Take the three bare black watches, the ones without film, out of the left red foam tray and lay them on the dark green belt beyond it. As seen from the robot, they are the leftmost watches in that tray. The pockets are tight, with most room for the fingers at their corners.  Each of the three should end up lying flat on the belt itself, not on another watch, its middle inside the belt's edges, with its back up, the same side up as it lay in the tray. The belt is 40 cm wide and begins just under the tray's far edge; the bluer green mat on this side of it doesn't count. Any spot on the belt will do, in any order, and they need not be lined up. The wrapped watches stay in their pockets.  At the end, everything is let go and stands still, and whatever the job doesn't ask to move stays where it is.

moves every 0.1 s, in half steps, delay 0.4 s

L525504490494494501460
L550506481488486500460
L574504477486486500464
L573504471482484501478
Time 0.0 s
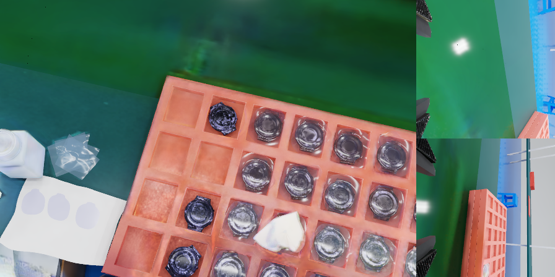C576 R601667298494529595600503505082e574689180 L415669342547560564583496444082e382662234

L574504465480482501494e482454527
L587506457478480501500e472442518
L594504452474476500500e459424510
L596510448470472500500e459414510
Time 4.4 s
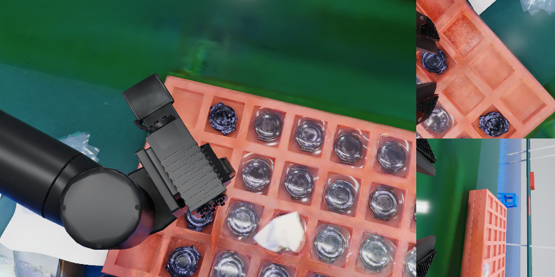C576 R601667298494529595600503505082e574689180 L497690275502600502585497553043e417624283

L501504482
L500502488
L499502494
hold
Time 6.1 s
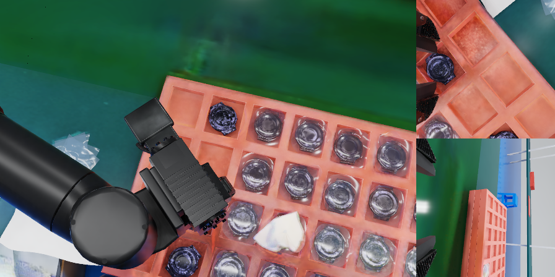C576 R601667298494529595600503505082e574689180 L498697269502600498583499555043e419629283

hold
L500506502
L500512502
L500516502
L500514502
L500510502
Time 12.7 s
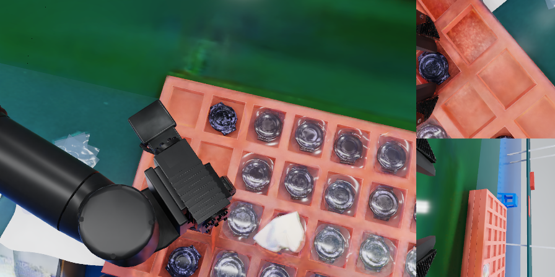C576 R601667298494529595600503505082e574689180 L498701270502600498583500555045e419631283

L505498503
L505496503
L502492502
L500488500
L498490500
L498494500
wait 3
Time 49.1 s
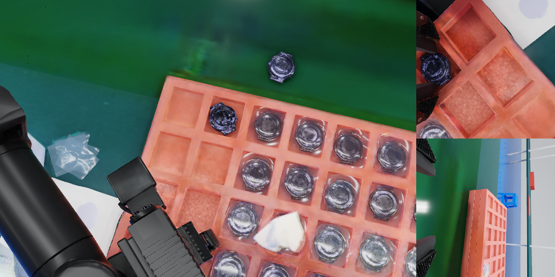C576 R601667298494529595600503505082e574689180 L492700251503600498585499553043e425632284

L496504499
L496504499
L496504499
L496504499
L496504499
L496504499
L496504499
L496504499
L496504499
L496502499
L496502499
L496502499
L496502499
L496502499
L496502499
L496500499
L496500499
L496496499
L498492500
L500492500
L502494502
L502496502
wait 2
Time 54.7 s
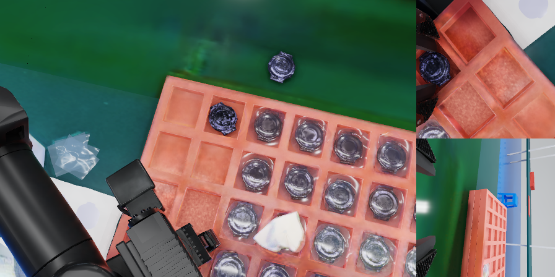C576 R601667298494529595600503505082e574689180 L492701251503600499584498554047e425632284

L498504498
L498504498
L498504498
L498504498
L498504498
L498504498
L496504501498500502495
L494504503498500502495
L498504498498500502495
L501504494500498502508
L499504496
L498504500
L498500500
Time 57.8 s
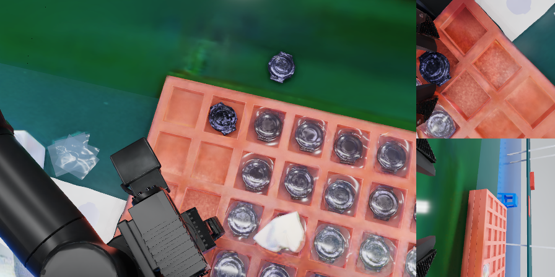C576 R601667298494529595600503505082e574689180 L494693259502600498587499549047e421628284

L521500576e496488501
L512498553
L512500553
L517500562502502500500
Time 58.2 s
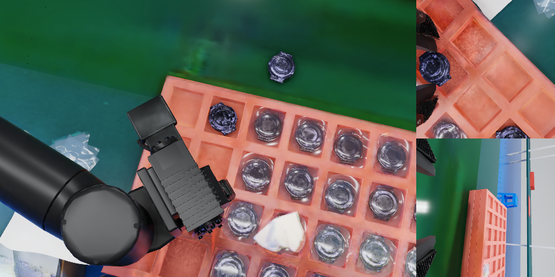C576 R601667298494529595600503505082e574689180 L498693272501600498588500548047e417628283

L521500576
L515500548
L515500548
L519500560
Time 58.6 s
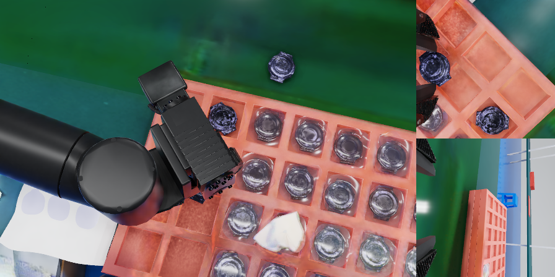C576 R601667298494529595600503505082e574689180 L500693284501600499588500548047e417626283

L521498576
L513498551
L515498548500500502500
L519500560e529510506
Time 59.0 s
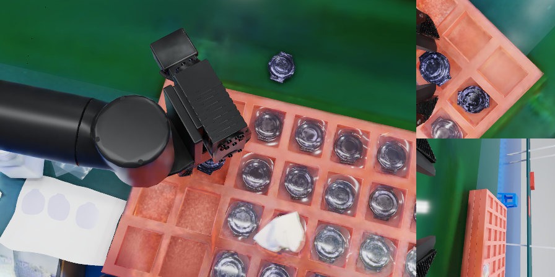C576 R601667298494529595600503505082e574689180 L504694295501600499588500548047e420626284

L521500574e533512505
L513502549
L515500546
L519500560502502500500
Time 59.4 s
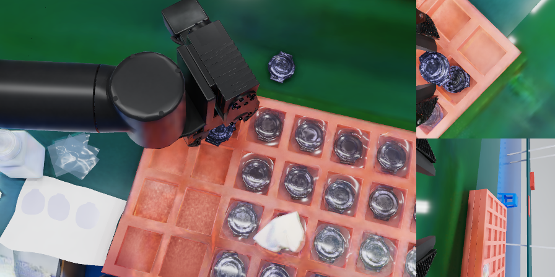C576 R601667298494529595600503505082e574689180 L507693306500600499588500547047e424626285

L521500574
L513498549
L513500549
L519502560e551510501
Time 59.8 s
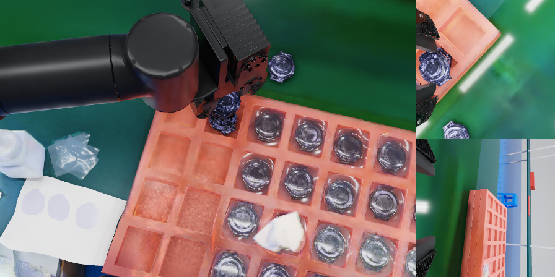C576 R601667298494529595600503505082e574689180 L510693318500600499588500547047e430626286

L521502574e564512499
L514504544
L510524531
L508540529
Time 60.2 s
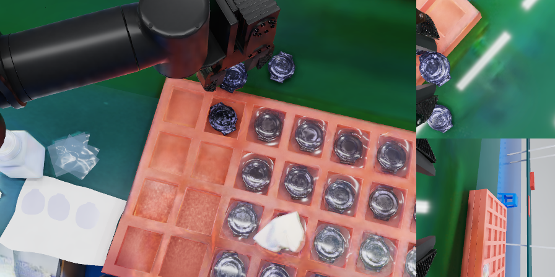C576 R601667298494529595600503505082e574689180 L513693329500600500588500547047e437626286

L505542523
L502538512
L501534504
L498530498e507524495
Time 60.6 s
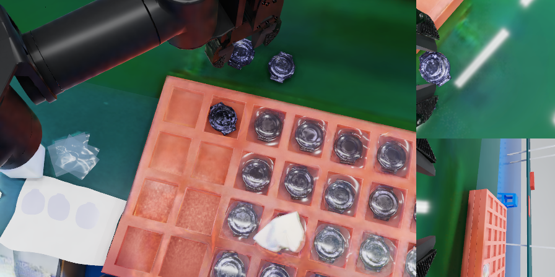C576 R601667298494529595600503505082e574689180 L516697338501600500588499547047e446628286

L498520498e505520495
L502512498
L502506500
L500504500
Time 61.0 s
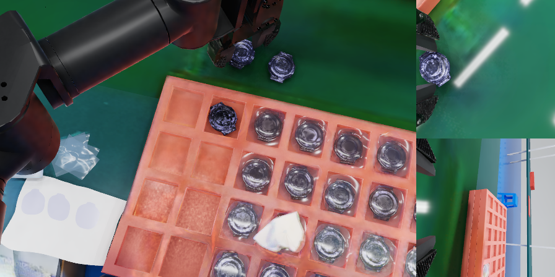C576 R601667298494529595600503505082e574689180 L516703340500600501588500547047e449631285

L500504500500500500514
L500504500500500500510
L500498500500500500507
L500494500
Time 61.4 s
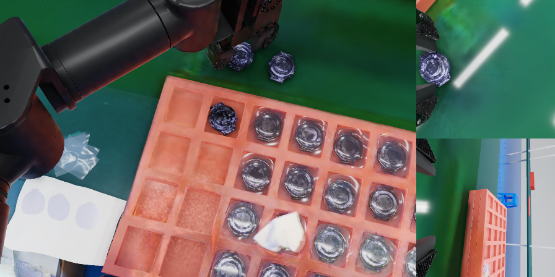C576 R601667298494529595600503505082e574689180 L516704339500600500588500547047e450632285

L500480500
L500466502
L501472504
L498488502
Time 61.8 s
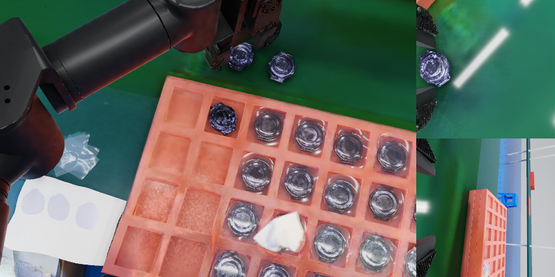C576 R601667298494529595600503505082e574689180 L516704339500600500588500547056e449632285

hold
hold
hold
hold
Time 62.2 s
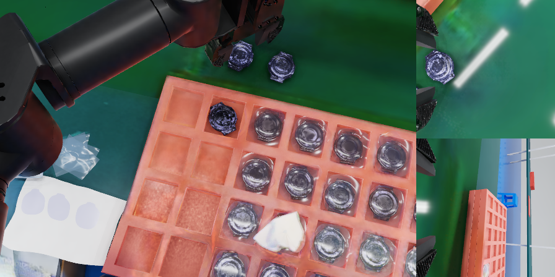C576 R601667298494529595600503505082e574689180 L516700339500600500588500547056e449631285

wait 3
L499472494500498500486
L498446486498496500486
L493454465500494498489
L486478443502494498495
L479496434500496500500
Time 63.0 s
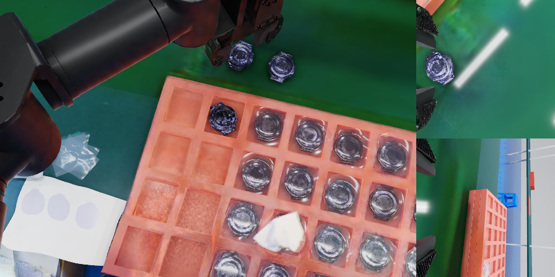C576 R601667298494529595600503505082e574689180 L515699338500600499588501548054e447630285

L480500432498496500500
L480500432498494500500
L481500438
L488502461500498500500
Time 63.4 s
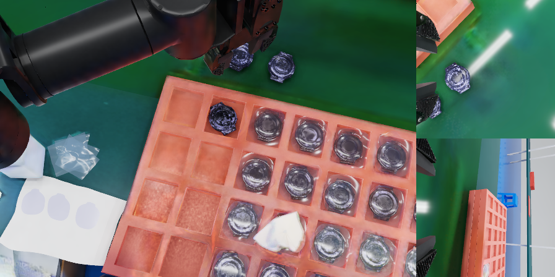C576 R601667298494529595600503505082e574689180 L513692329501600499586499552043e438628286

L492504469
L491506467500496500500
L491508467
L492508475
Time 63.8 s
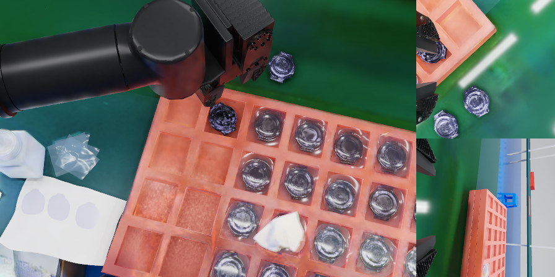C576 R601667298494529595600503505082e574689180 L510692318502600498584500555042e430628285

L493508481
L494506489
L497510494500498500500
L498514498
